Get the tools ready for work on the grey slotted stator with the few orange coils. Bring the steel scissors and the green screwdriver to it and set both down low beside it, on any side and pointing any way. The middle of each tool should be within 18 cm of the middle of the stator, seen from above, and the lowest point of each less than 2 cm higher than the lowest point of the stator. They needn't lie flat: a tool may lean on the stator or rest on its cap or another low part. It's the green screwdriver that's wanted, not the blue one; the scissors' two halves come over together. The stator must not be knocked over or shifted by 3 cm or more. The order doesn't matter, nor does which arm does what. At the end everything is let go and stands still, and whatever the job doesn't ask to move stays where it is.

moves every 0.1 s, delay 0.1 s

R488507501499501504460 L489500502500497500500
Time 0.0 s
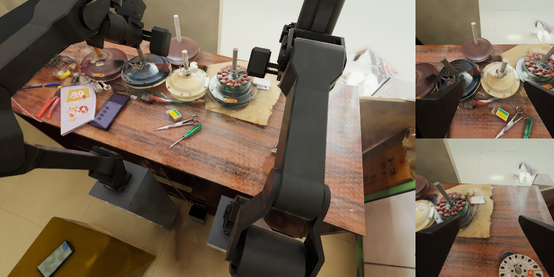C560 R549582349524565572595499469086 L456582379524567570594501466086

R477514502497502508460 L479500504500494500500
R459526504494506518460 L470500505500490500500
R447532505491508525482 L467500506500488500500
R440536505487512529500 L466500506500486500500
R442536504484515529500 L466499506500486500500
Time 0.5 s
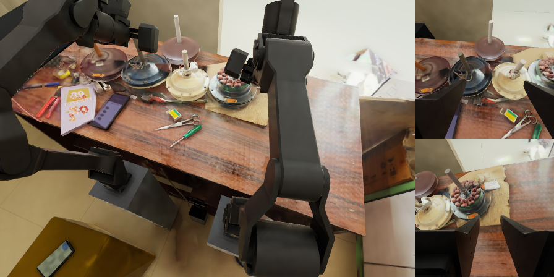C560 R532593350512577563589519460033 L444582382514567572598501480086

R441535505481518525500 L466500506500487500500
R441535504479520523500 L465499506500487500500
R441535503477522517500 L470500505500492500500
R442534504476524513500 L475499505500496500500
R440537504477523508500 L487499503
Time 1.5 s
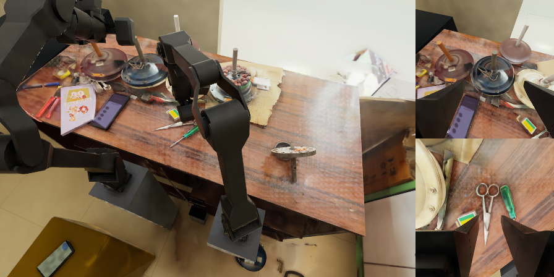C560 R475633352501600501529501404032 L426582385499568574600501500086

R497518501
R499506500
hold
hold
hold
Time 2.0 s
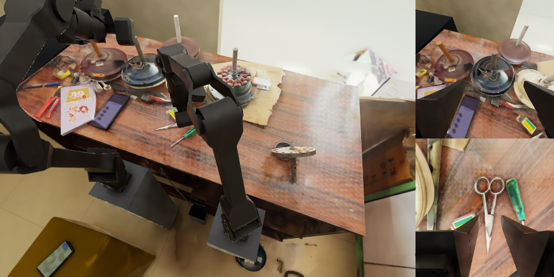C560 R475638353501600501529500404032 L426582385500568574600501500086

hold
R500509500
R501519500500501501500
R500524500
R499521500
R500514500
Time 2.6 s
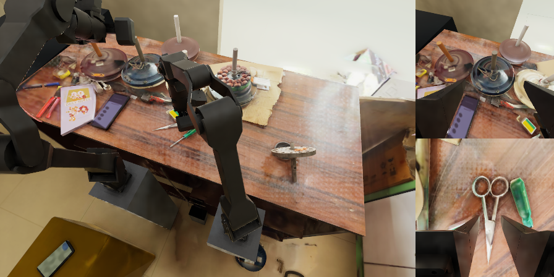C560 R475645353500600501528501404032 L426582385500568574600501500086

R501510500
R500506500500500500468
R500503500500500500468
R500502499500500500481
R500502499500500500485
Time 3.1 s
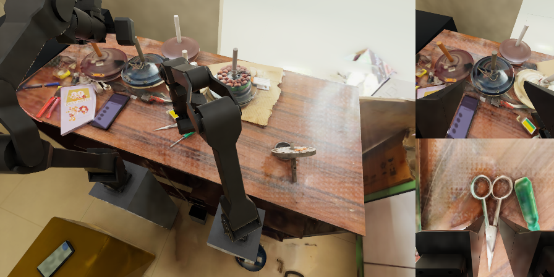C560 R475648353500600502528502404016 L426582385500568574600501500086

R501502499499500500485
R501503500499500500485
hold
R500502499
hold
R500502499
R500497499
R500491499
R504476498
R506461498
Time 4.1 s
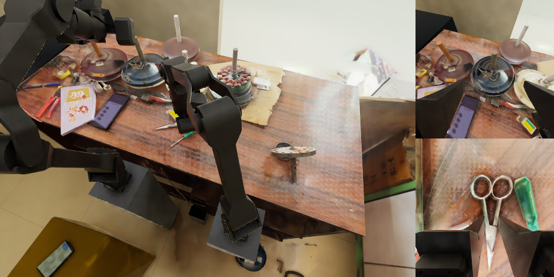C560 R475644353499600501528501404016 L426582385500568574600501500086

R513462496
R518469496
R512485497
R504494499
hold
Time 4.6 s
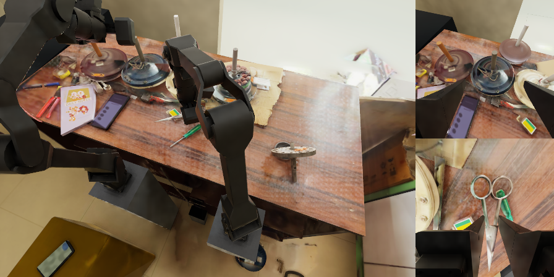C560 R481632351499600501529501404016 L426582385500568574600501500086

hold
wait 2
R509500495500494499490
R521500490501489499490
R536502483500477499490
R544501479500467499490
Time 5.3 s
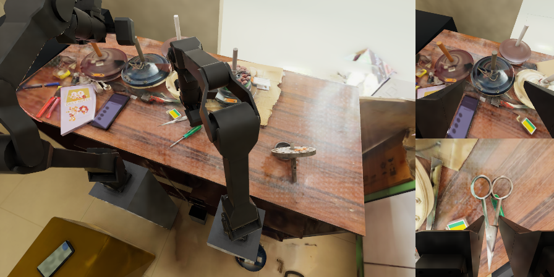C560 R488632348499600501542501409016 L426582385500568574600501500086

R546501477500461498490
R544500477501459498490
R543501479501458498490
R543502479501458498490
R545505479500459499490
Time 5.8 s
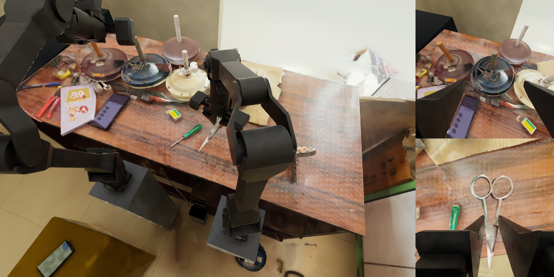C560 R508631338499600501588501453016 L426582385500568574600501500086

R547508477500458499490
R544519478500463499490
R541529480500468499490
R525533488500483499490
R510532495500494499490
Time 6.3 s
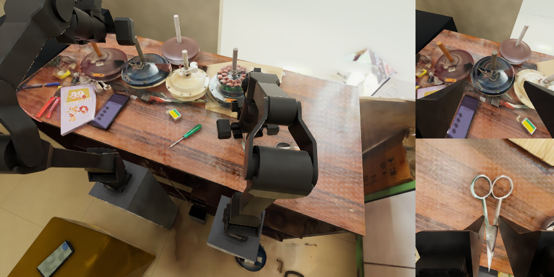C560 R530640328499600500599501513016 L426582385500568574600501500086

R501523499
R501515500
R500506501
R500502500
hold
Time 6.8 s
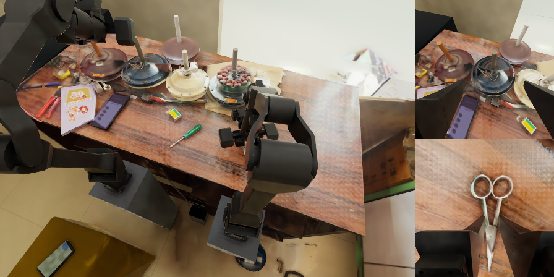C560 R531648327499600500599501515016 L426582385500568574600501500086

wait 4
R501502499
R501501500500500500521
R500500499500500500521
R500492500500500500519
R498485499
R490469501500505499500
R480457502500510498500
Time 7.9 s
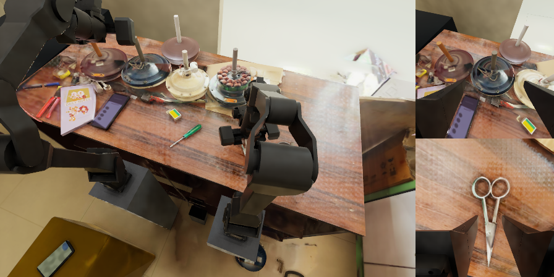C560 R531643328499600501599501514035 L426582385500568574600501500086

R461462507502521495500
R448474508503530493500
R442486511506536493500
R443492511509538493500
R443499510512537495500
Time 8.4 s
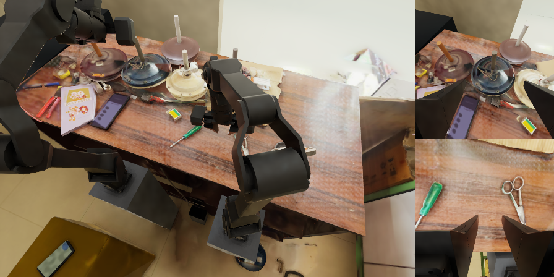C560 R506629332513599505593490464035 L426582385500568574600501500086

R441501512515536497500
R443507513514531500500
R444511515514526501500
R466518512508514501500
R487522509503504500500
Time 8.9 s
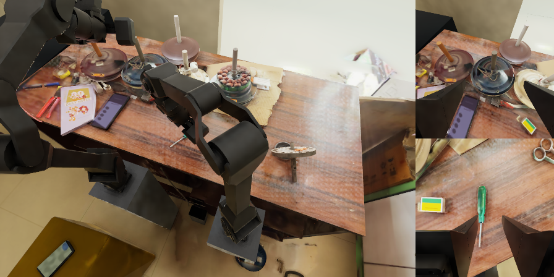C560 R479634337521596520564502423035 L426582385500568574600501500086

R499515505
R500505501
hold
hold
hold
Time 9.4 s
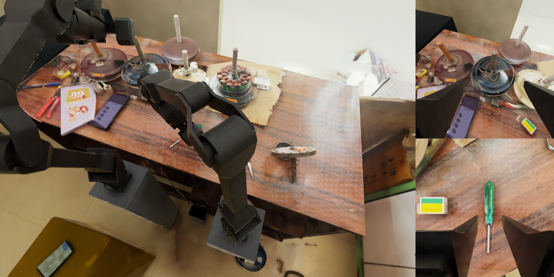C560 R479638339522596519565500424035 L426582385500568574600501500086

hold
R503510502
R505519504
R506522504
R505519504
R504514503
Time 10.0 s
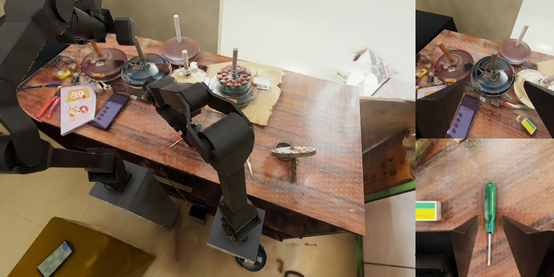C560 R481645340522596520565501424035 L426582385500568574600501500086

R502510502
R501505500500500500465
R501503499500500500465
R501502499499500500479
R500501500499500500488
